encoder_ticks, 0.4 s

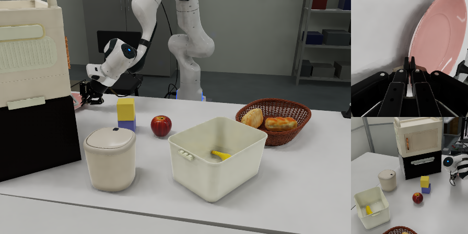R joints -14 13 -18 -130 -71 146 30, 461 -384 27, 0 -68 -73, 0 -73 68, 5. Camera 1601 358 542, -88 -24 -41, -27 96 0
1891,2198,1842,573,1237,3708,2388,5

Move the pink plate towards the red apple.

1933,2092,1865,513,1289,3631,2354,0
